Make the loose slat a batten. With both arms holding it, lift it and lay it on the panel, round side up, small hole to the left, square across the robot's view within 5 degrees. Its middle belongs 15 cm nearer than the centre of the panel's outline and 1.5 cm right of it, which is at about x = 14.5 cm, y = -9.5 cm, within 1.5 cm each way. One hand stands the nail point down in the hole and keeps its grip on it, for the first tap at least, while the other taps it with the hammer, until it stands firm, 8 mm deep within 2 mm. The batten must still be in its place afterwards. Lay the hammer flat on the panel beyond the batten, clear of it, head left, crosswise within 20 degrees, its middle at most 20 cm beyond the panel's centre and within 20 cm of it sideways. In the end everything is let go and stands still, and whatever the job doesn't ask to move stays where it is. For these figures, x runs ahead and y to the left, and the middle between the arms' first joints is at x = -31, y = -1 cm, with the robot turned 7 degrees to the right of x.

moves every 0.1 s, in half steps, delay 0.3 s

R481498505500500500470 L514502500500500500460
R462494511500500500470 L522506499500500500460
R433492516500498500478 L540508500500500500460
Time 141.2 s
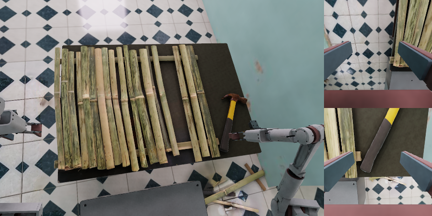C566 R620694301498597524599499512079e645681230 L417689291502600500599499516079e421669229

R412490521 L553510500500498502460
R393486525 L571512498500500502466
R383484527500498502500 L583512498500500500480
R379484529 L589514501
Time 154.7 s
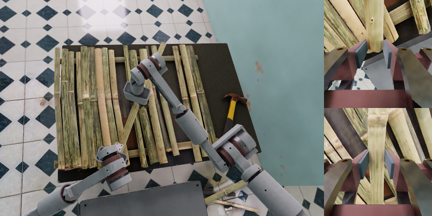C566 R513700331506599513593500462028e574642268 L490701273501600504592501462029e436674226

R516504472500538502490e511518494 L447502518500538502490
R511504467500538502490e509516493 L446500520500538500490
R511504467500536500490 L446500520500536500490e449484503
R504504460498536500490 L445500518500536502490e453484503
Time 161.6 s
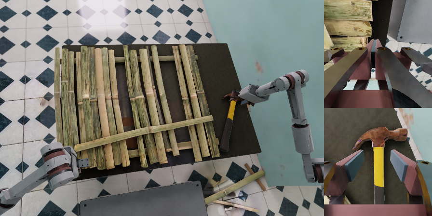C566 R631703345509597523594500466049e668658259 L459708264499600493527494404000e401668219

L499528496e507518469
L499518496
L500508498
hold
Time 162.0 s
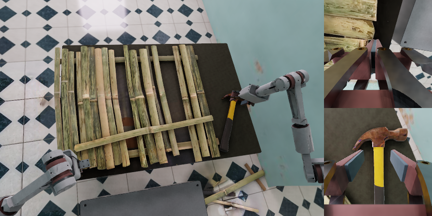C566 R631703345509597523594500466049e668658259 L459715263500600497532497405000e401671214

L505502493500506500500
L510502485498510502500
L518502488498520500500
L524502491498530498500e516506504
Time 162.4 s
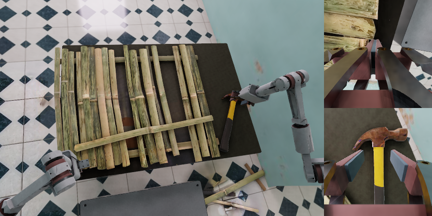C566 R631703345509597523594500466049e668658259 L459715264499600498531498405000e401672213

L523502495500532500500e522508503
L527502494500532498500
L525502494500532498500
L523502495500532500500
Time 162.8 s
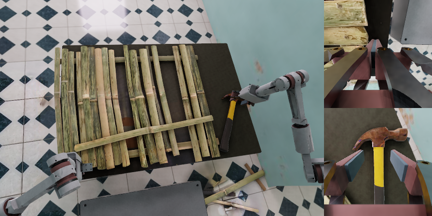C566 R631703345509597523594500466049e668658259 L462715262499600497510497401000e403671215

L523502495500532500500e529514496
L523502495502530498500e534520489
L517490494498514498500
L503480496496502501500
